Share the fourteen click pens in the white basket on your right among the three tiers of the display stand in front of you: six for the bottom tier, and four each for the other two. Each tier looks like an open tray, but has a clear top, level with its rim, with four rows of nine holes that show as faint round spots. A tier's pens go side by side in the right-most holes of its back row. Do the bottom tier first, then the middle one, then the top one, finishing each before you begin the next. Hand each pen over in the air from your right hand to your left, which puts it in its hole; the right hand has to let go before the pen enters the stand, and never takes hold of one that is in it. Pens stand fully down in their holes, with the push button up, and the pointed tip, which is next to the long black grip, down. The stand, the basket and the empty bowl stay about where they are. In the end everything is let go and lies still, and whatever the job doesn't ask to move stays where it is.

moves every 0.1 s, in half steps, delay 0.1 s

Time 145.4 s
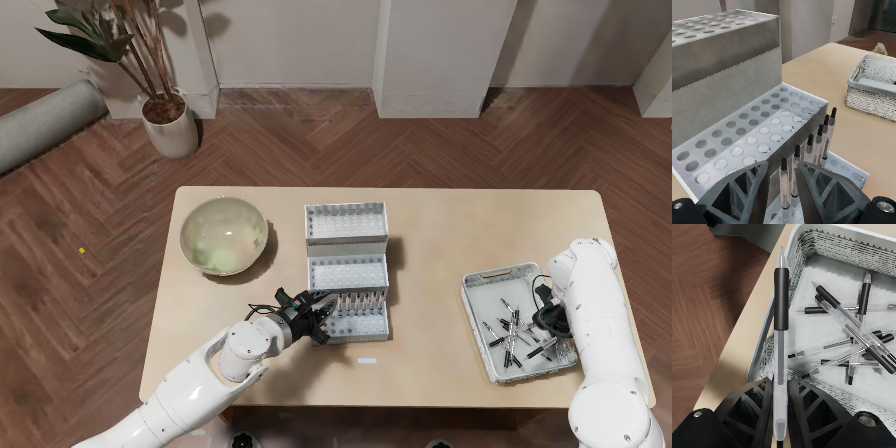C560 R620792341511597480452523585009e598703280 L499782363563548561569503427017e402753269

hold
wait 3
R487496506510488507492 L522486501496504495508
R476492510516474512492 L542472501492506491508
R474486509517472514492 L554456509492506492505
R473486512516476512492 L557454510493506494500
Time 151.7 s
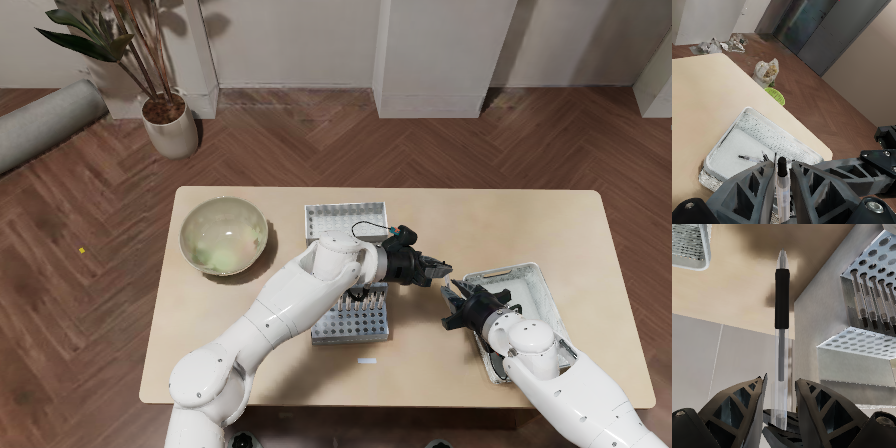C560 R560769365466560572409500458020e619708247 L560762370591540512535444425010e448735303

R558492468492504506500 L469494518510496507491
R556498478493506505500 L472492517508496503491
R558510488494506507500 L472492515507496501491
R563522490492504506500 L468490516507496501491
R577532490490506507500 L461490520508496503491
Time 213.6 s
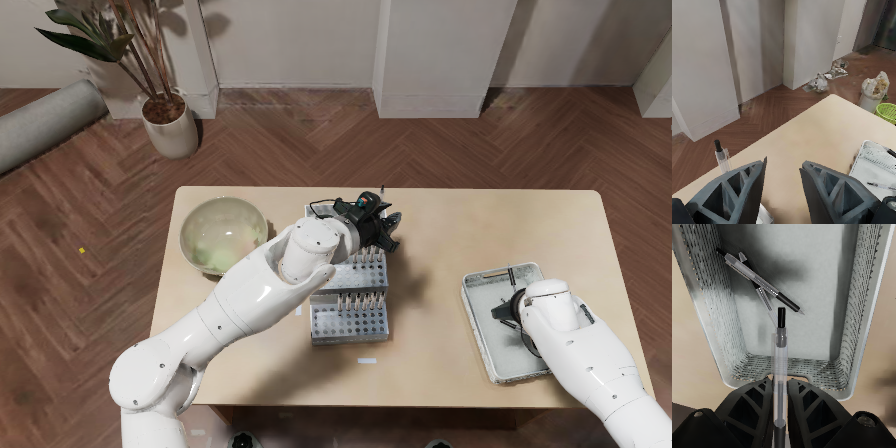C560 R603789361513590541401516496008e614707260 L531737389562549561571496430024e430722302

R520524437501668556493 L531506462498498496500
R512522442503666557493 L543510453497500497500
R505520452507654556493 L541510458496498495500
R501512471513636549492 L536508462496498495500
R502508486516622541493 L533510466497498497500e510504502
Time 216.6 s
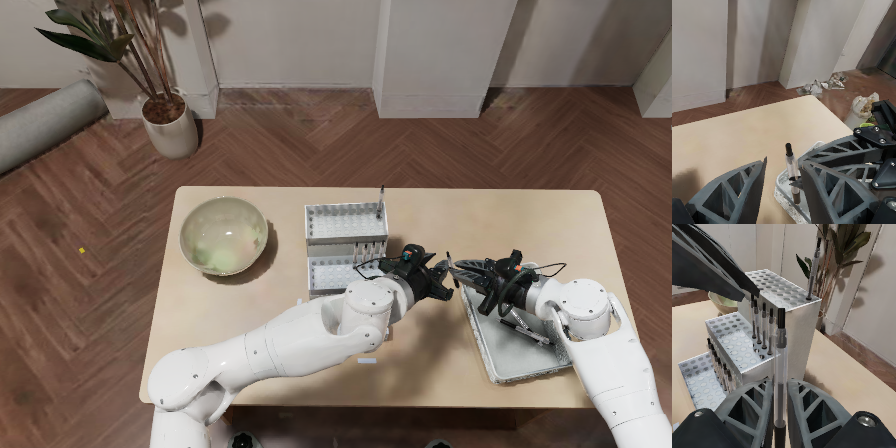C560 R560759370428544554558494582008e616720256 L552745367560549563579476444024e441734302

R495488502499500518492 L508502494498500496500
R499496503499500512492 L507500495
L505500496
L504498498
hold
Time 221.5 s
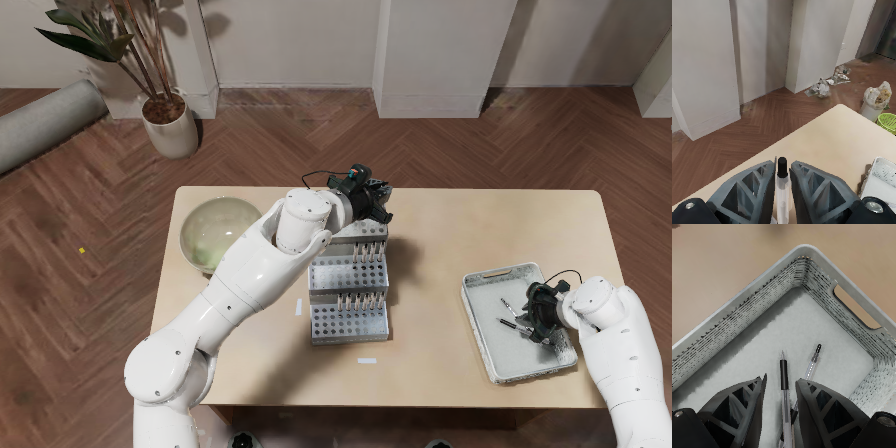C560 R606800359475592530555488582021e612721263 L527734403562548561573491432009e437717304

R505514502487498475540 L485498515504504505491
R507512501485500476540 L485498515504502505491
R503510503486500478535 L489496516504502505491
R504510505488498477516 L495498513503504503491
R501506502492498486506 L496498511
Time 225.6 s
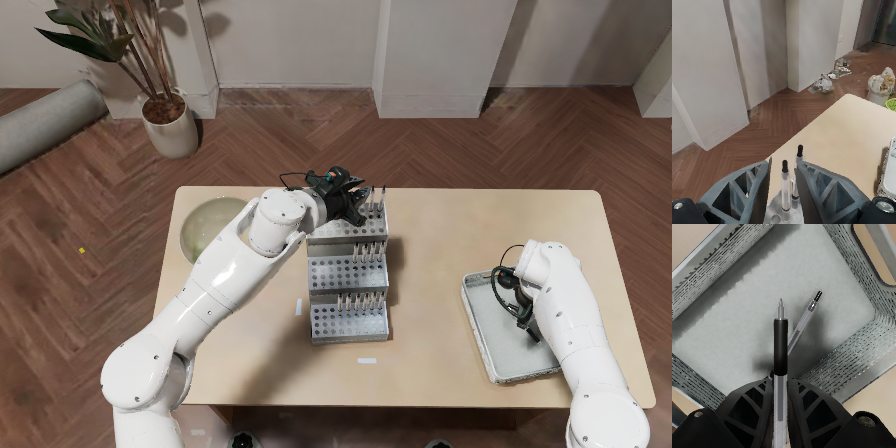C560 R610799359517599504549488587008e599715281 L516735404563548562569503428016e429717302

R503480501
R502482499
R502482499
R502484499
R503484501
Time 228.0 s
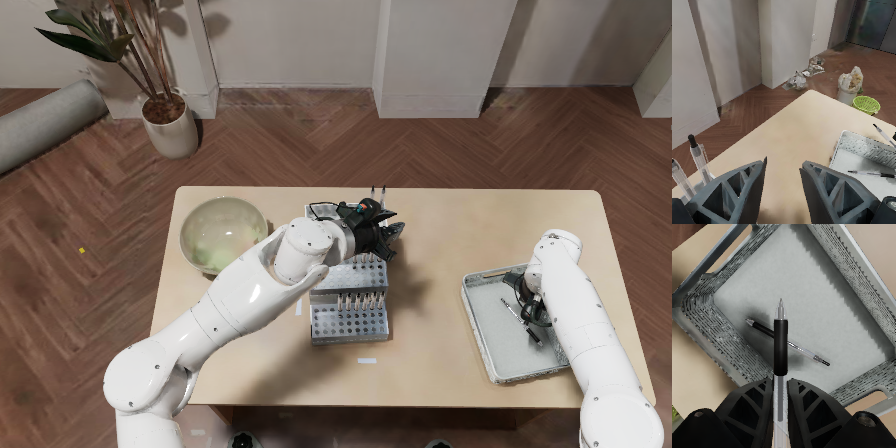C560 R610792360516598506412512546008e602709277 L533739385570549552562495422024e428722302

R467484504526478515493 L534508468497506497500
R462480504528478514493 L531510471497506497500
R454478505530476513493 L527508477497506497500
R451478504527476512493 L526508480495506498500e505492502
R447478504526478510493 L522506481494508496500e505490502
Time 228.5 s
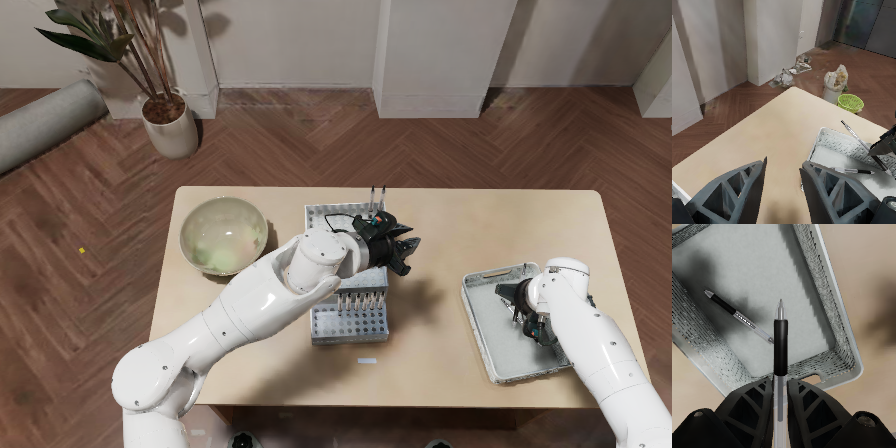C560 R601787362502595532403494524008e612710263 L541741378573549547558490419024e430724302

R443478505528478509493 L518506486497506497500
R441478504530478509492 L515506489497504497500
R444480503530478509493 L517508488495506498500
R444480503529478507493 L513508490495506498500
R445482504530480504493 L511506491497506497500
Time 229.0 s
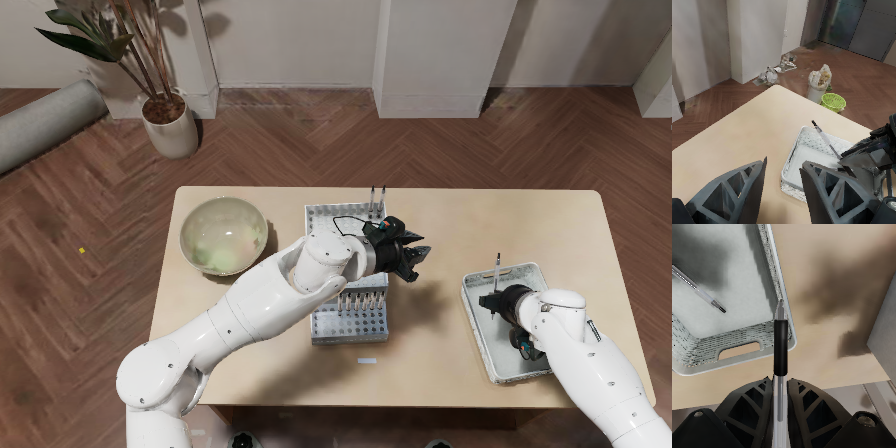C560 R586781365487582556401484500008e618712252 L545743374577549540553485416024e432723303

R443480503530480504493 L511506491497506497500
R442482502530480504493 L510508493495506498500
R444484503532482503493 L509506496495506498500
R444486501531482502493 L507506497496504500500
R449488498529484502493 L507504495496504500500
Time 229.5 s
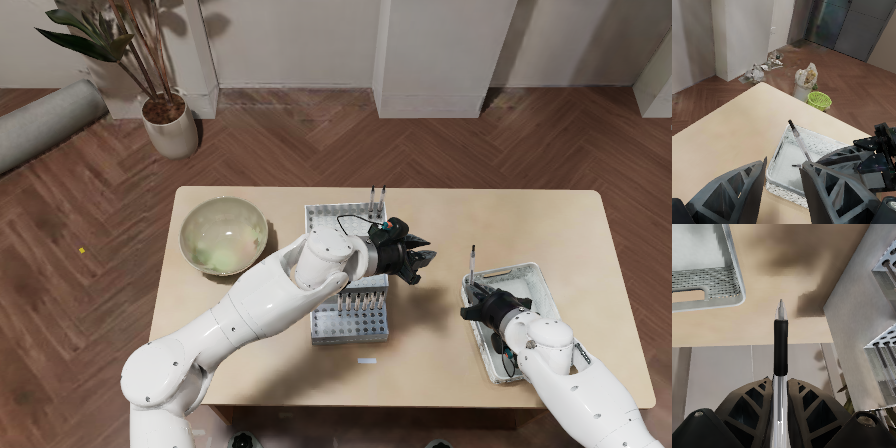C560 R572774368474561575404486478008e620715246 L548744372581549533548480414024e434723303

R456488500525488502493 L508502494497504499500e503486503
R469496498518490501493 L505502498497504499500e501486502
R473494499517490499493 L504502498
R480492500517492499493 L504502498497502499500
R482494499516492502493 L505502496
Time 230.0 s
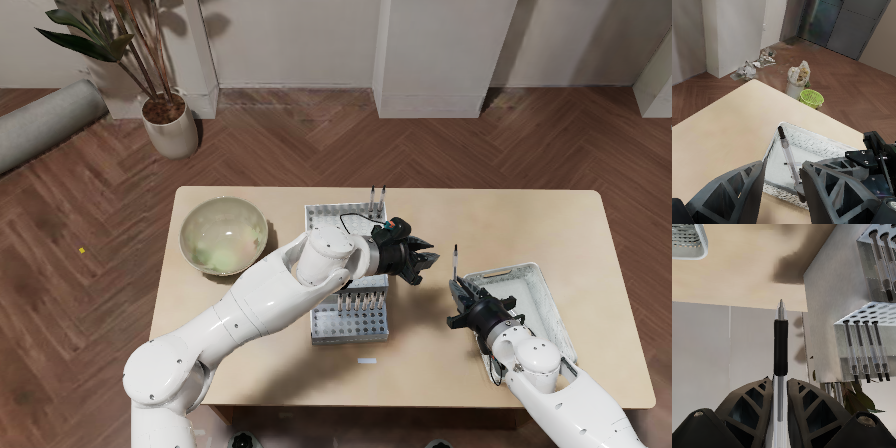C560 R563769369465543583407492465008e620716245 L550745371582549529544477413024e435722303

R487496499513494501493 L504502498497502499500
R493498499514496498493 L505504496497504499500
R493494499517494499493 L505504496
R492496497518494501493 L504504498497502499500
R497496499515496500493 L504502498
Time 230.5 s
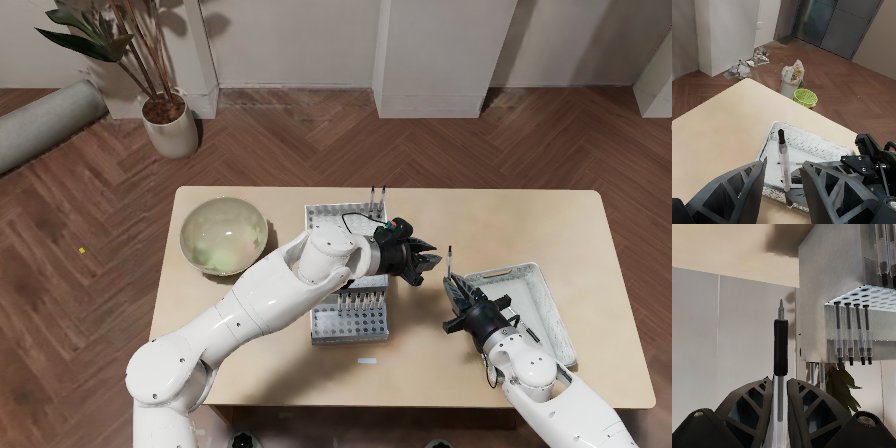C560 R560766369460529587409498459008e620717244 L551745370584548526542475413024e436722304

R497504499506498499493
R498504501
R500504500
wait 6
L519508503500502500500
L536516508501502497500
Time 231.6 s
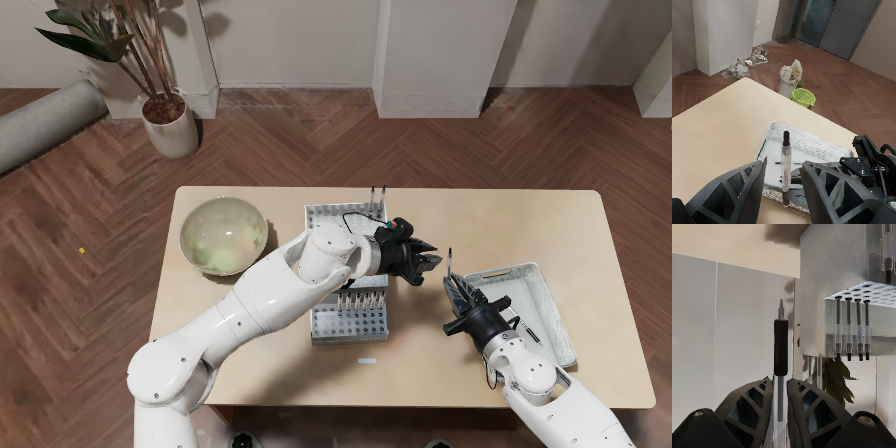C560 R560766369459525588409500458008e620718245 L552746370584548525541474413024e437722304

L542520510
L534522509
L526516508
L520512506
L509506505500500500476
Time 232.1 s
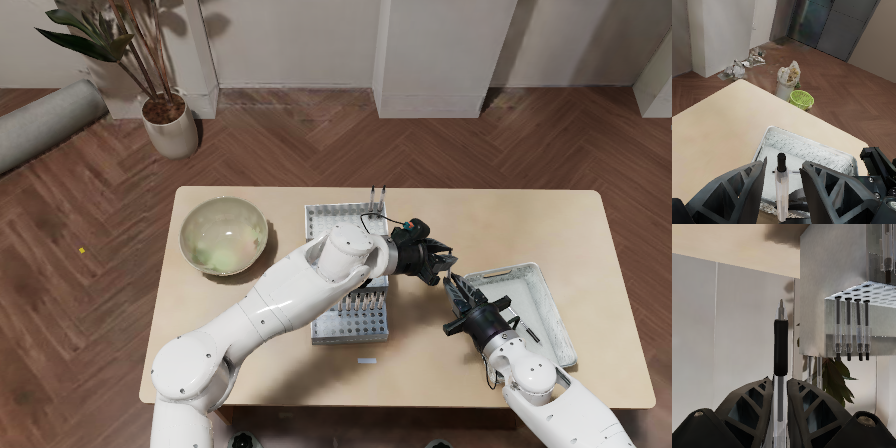C560 R560766369459525588409500458008e620718245 L560750372584547525540474412024e445723305

L500502500499500498476
L496500502500500500489
L498500501500500500491
R500498500500500500514 L498500501500500500491
R501498497500500500514 L498500501500500500491
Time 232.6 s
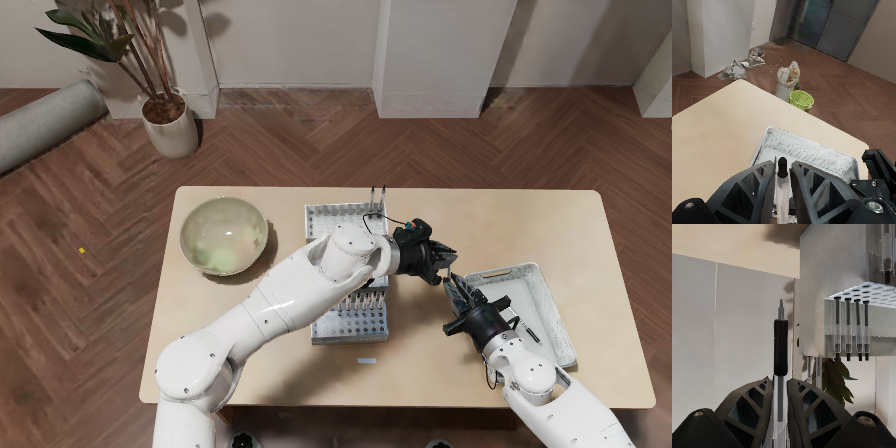C560 R560766369459525588409500458009e620718244 L561750372585547525540474412010e446723305

R506494484500500500511
R512492473
R536502467491500495500 L482492514503498501491
R556516464484500489500 L466486528505494502491
R554508474490504491500 L469484529504494500491
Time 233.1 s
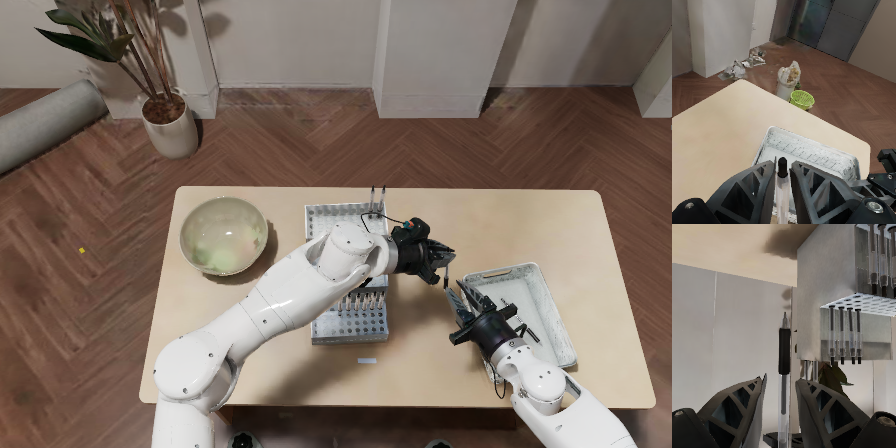C560 R564767363459530586410500457021e621717238 L559750374584547526541475412010e445723305

R554514485492504492500 L466482528503496501491
R556526488489500490500 L457476532503496503491
R570534491486502489500 L446472541505494502491
R547516497493502494500 L467482525
R546520500493502494500 L466484526503496501491
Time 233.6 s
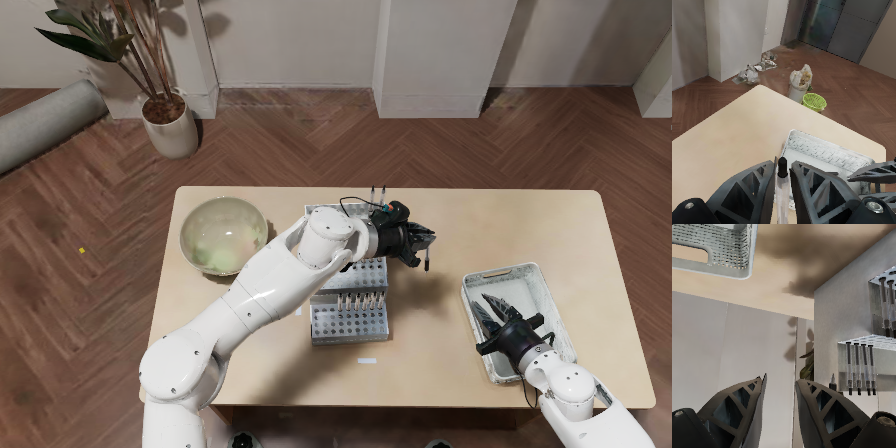C560 R577774359463542583410503458021e622717232 L549745381583548530545478413010e441719305

R551532497490502491500 L458478529503496503491
R565540498487502490500 L443472540503494503491
R540526498491500495500 L466480526
R542530501490502493500 L467484525503496501491
R548542499486500489500 L462482528505496502491e493496499
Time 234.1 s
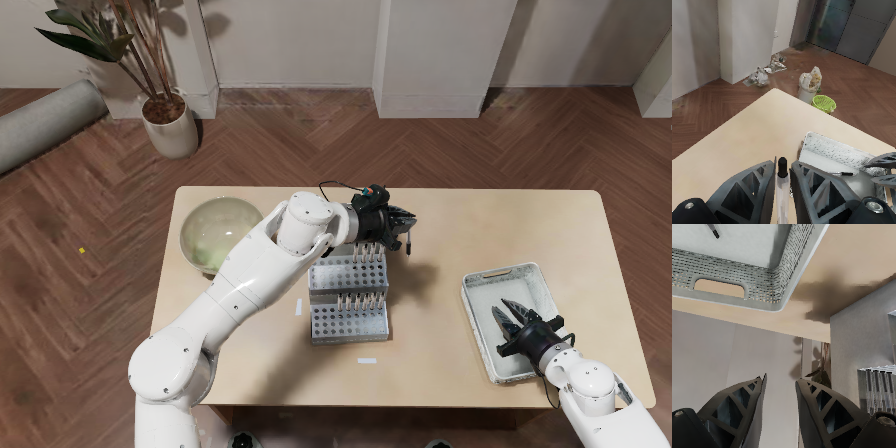C560 R589781359466550579409505458021e622717232 L540740388581548534547480414010e438716304

R552542499486500489500 L457480532505494502491
R551540502484500489500 L461476530503494501491
R555546502481502487500 L457478532503494503491
R552544503478502486500 L457478536506492504491
R541538504478500486500 L462484532506492504491
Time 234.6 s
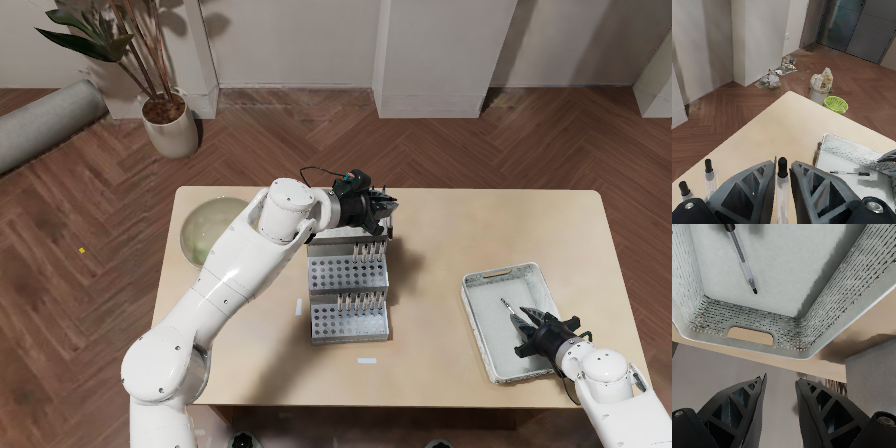C560 R602792358473565571410509457021e621717237 L530736395578549539552484416010e436714304

R533530505480498485500 L471486528506492504491
R528526505481498487500 L473488527506492504491
R524522505479498487500 L477492523506492504491
R522520506478500486500e490508537 L479494522506492504491
R516516506480498485500e490508537 L485494520505494502491
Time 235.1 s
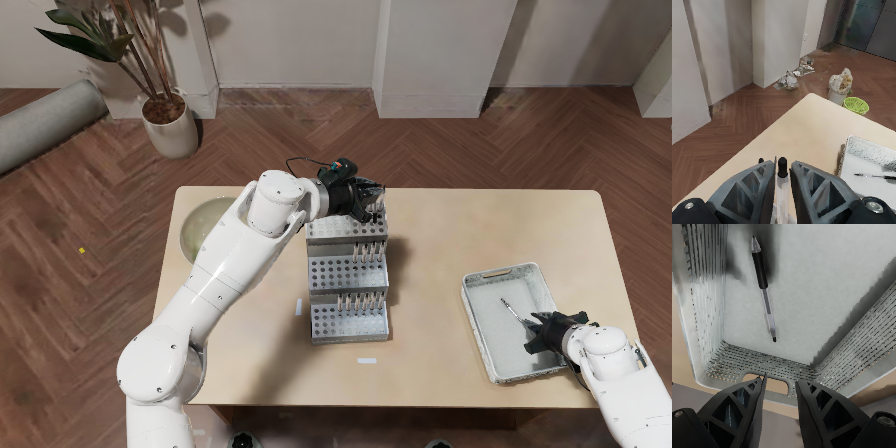C560 R611800358481581556412511454021e619717246 L523733401574549546558490419010e435712304

R510520502479498487500 L487494519507494501491
R510518502479498487540 L489498516506492504491
R508510508479498487540 L492500512506494504491
R507510506479498487535 L494502511506494504491
R505508507481498487516 L493502514506492504491
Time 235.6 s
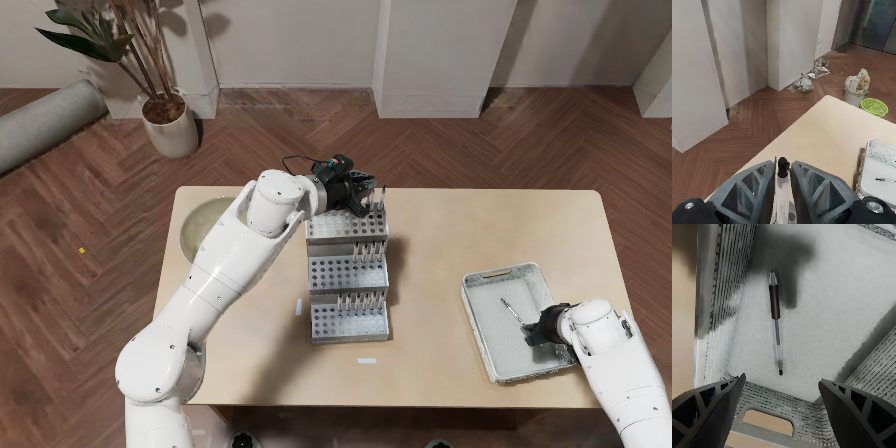C560 R614804358491592539414512451059e616717256 L520733406569549553563496422010e435712304

R502504505488500492506 L499502507
R501504506488498492500 L499500507503498501491
R507510501483498490500 L498502510503496501491
R502506505488498492500 L500502509
R502506505488500492500 L503504507503496503491
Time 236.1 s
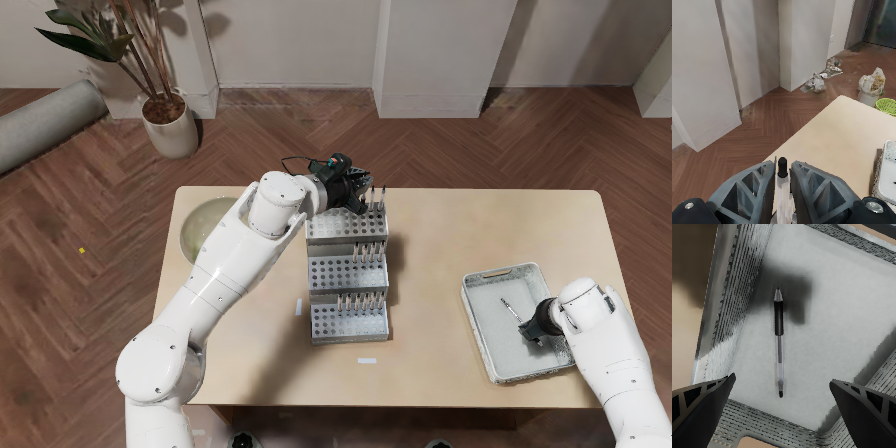C560 R616807358498597525416512448069e611716266 L518733408565549558566500425010e435712304

R504510500483500490500 L502504510505494502491
R500506504488498492500 L504504505
R499500507 L504504500
L504500500
L505500498
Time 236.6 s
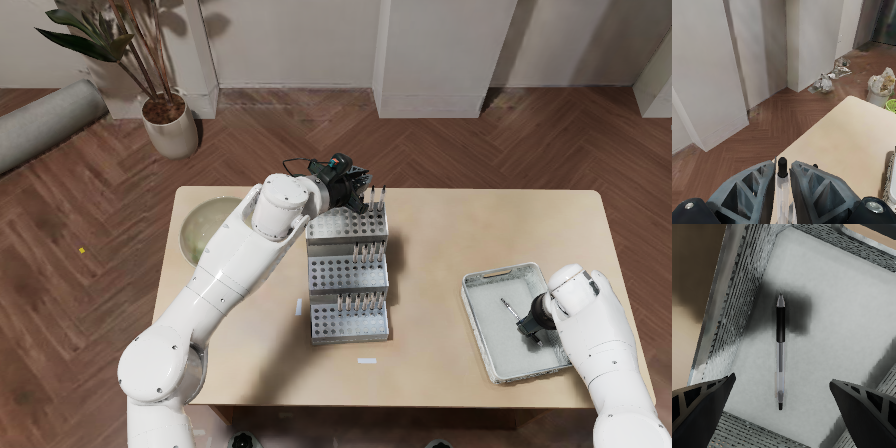C560 R616808359503599517417512446069e606716273 L518734410563548561569502427010e435713304

L504500498
hold
hold
hold
R499530507500500500460 L504506498
R499558513500500500460 L504512498498500501491
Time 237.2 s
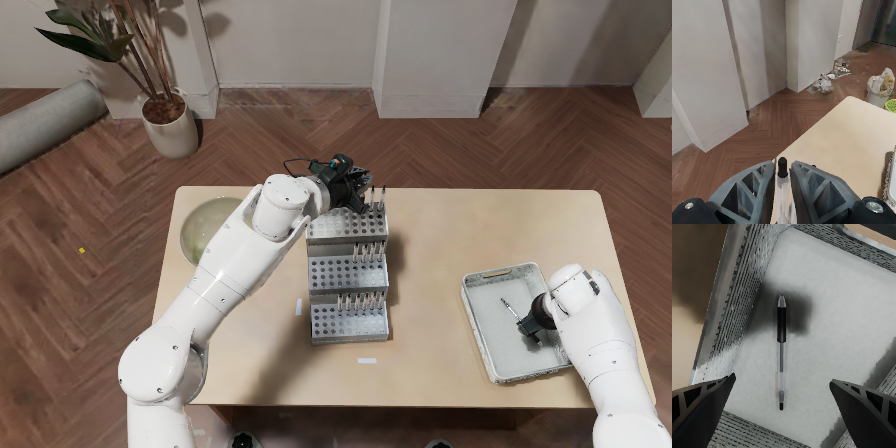C560 R616809359503598517417512446063e606717273 L518734410563548561568502427010e436713304

R498572510498500501466 L504516498
R499566507498500501485 L502518499
R498548505498500501495 L498524501
R496532502 L498526501
R496522502 L498530501
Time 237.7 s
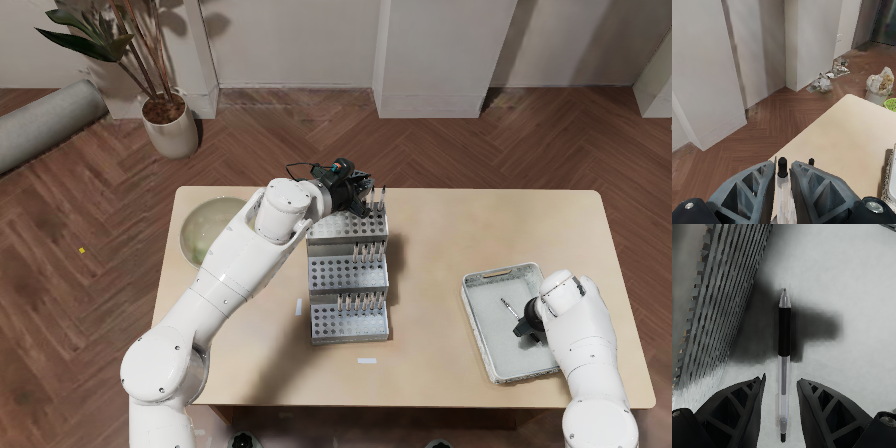C560 R617822362503599517417512446023e600724279 L519738410564548560568501427010e436715304

R498520501 L496534502
R498518501 L496536502
R496514502 L498536501
R496508502 L498526501
R496504502 L496518502
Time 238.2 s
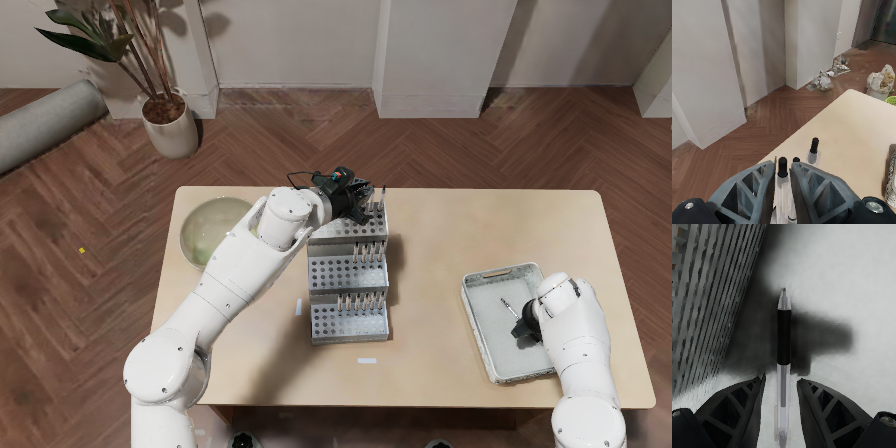C560 R617825362503599516417512446023e598727281 L519745410564548560568502427010e436718304

R497502499500500500478 L496510502501500502514
R496500500500500500478 L498508501501500502507
R497480499500500500490 L492496492
R497462499500500500493 L485484487
R498440501500500500493 L477470482
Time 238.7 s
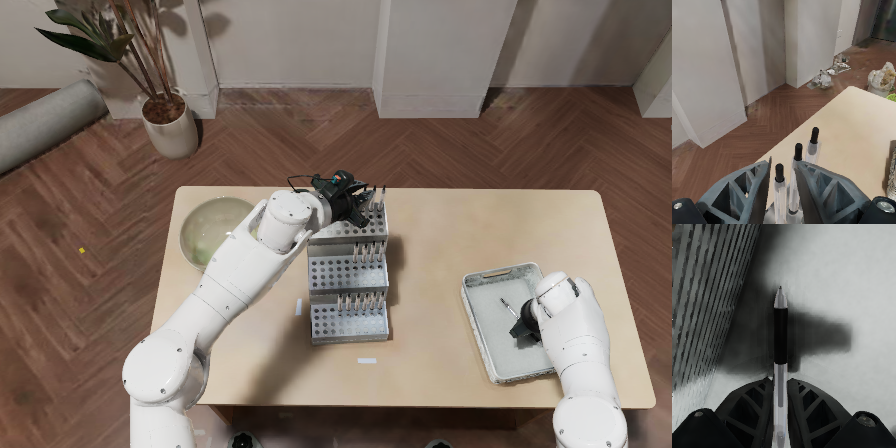C560 R616824362503599516417512445008e598725280 L518746409563549560568502427017e434718304

R497430499500500500493 L473458479
R494422501 L476456480
R489420500 L479458483
R487428501 L483464486
R483436501509500496493 L489478494
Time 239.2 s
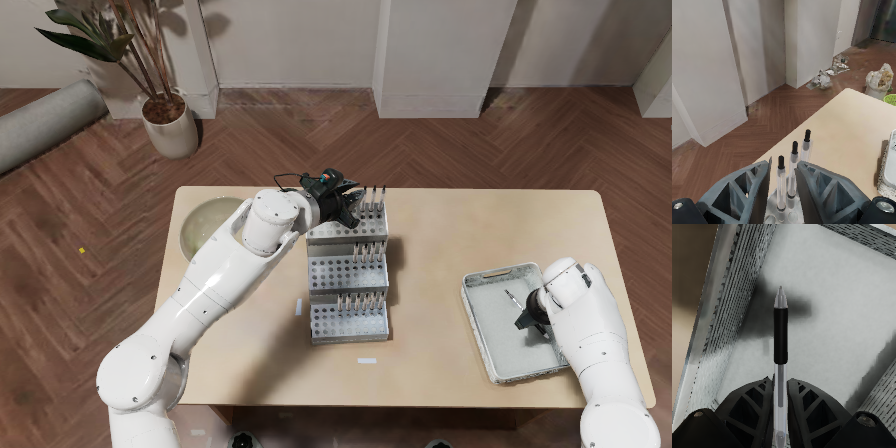C560 R614807362503599515417511445008e604716276 L513738404563549560568502427017e427716302

R479446498512502493493 L496490500
R474454496511500495493
R479464498509500496493e514474478
R487476499505500498493e508476488
R491478500506500493493
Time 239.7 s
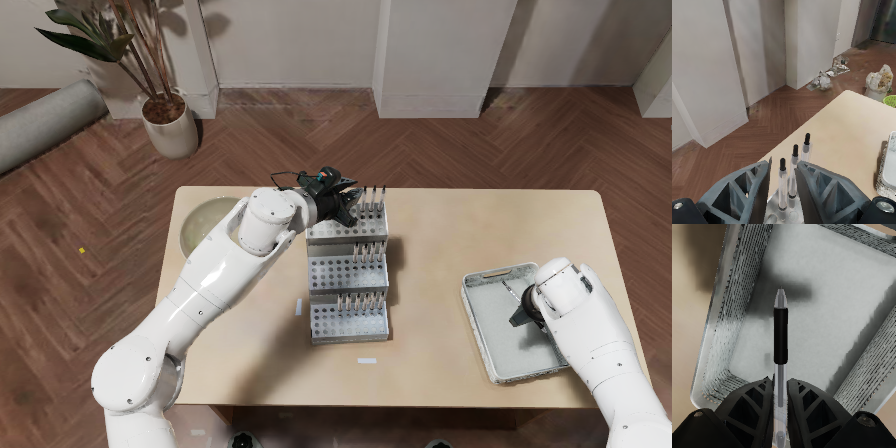C560 R609797361508597523417519447008e609710269 L512736404563549560568502427017e426715301

R488482499508502494493
R483488496507500497493
R488490497505500496493e504488489
R487492495505500496493e501484493
R490486498507500495493
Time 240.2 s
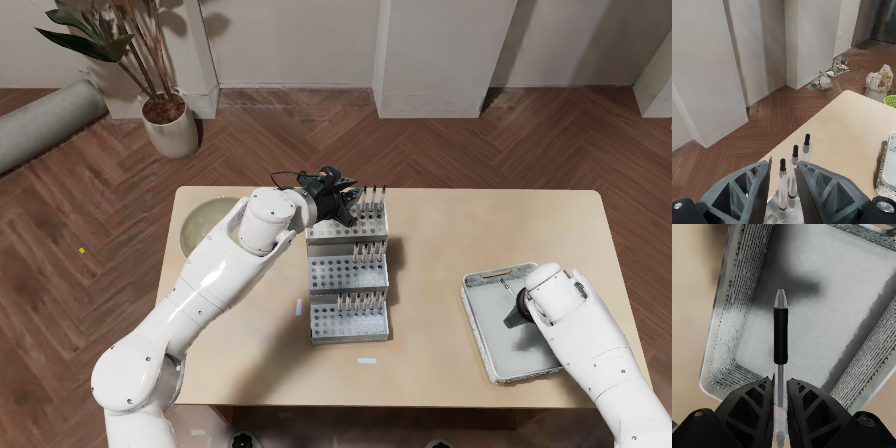C560 R607793361513595528418526449008e611708266 L512735404563549560568502427017e426715301

R490488498
R495496498
R497498499
R498498501
hold
R490492502510498507493 L516502478497500499508
R480488504520496515493 L533504457494502496508
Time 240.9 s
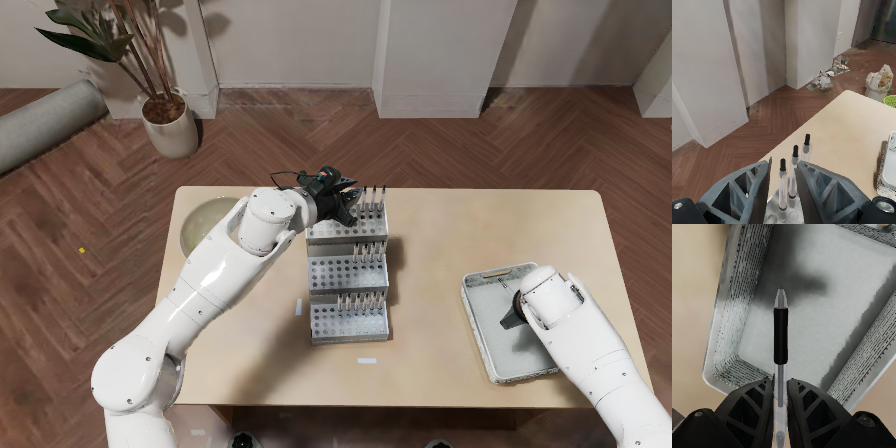C560 R605791361514594532419529450008e612707264 L512735403563549561569502427018e426715301

R480490500518498516493 L551506443496506495505
R481492497515498515493 L550508445497504497500
R478490501515496513493 L550510445497504497500
R478490499515498513493e511496471 L553510446497504497500
R472486501515498515493e511496471 L556514445496506495500
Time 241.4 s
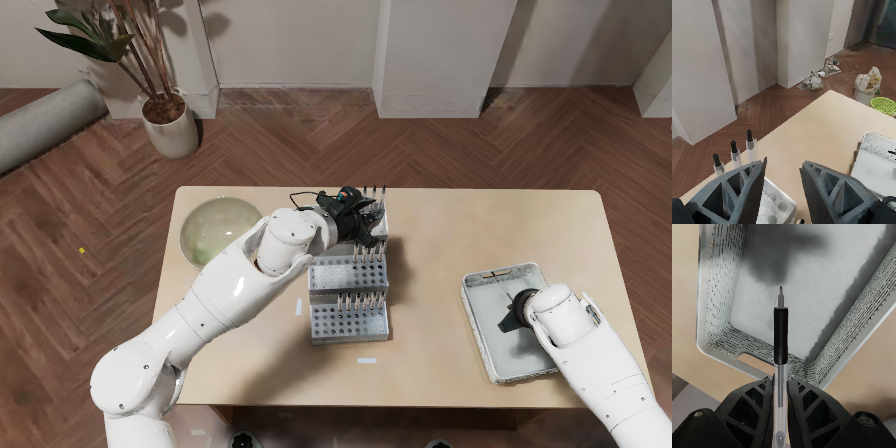C560 R599788362501589546416526451008e616710256 L523737391565549558567498426024e425719301

R479484503514498511493 L548510455496506495500
R472480506517498514493 L546512460497504497500
R459478507519496518493 L551512458496504495500
R456480504520494520493 L555514456494506496500
R456480504520494520493 L547514462494506496500
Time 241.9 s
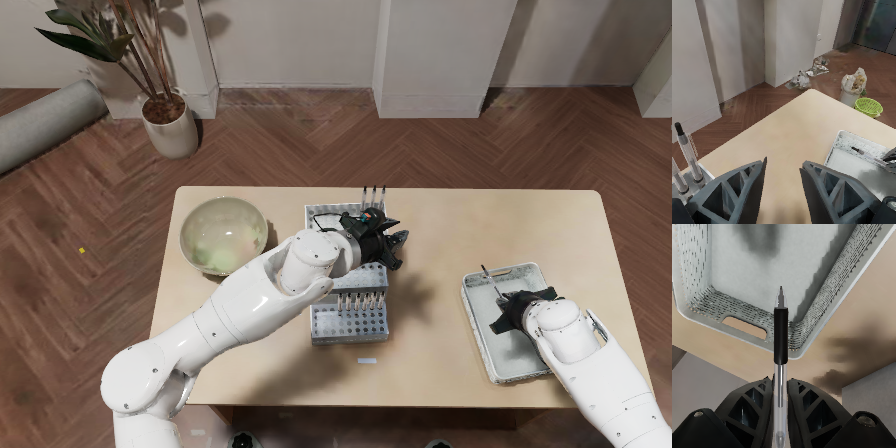C560 R590783364487579559415521452008e618711249 L535740381568549554565493424024e427722301

R457480501520496520493 L541512469496504495500
R455480502520496520493 L536512473495504493500
R455482502518496521493 L533510475493506494500
R454482505518494521493 L528508479494504496500
R454480505520494520493 L523506483496504495500
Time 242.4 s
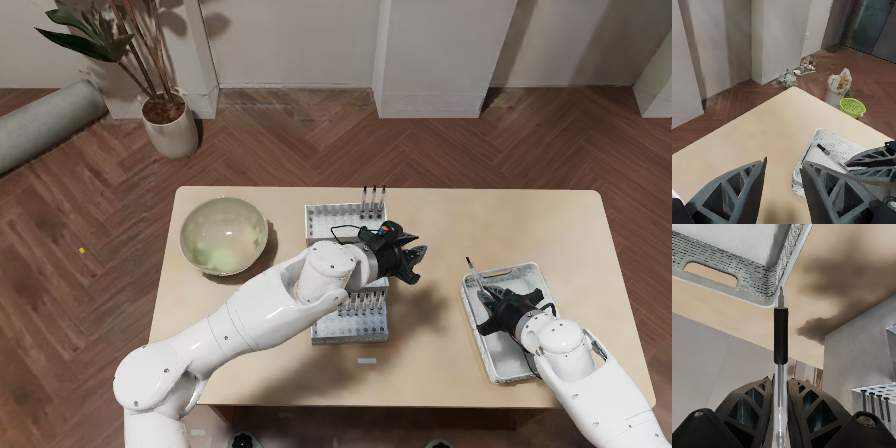C560 R578777366471563572414515452008e620713244 L543742374572549549562487423024e431725302

R455482502518494521493 L520508487496504495500
R455482502518494521493 L519506487494504496500
R458482503518494521493 L517504488494504496500
R473494499509496511493 L512502493
R477498497507496510493 L510504493497502497500
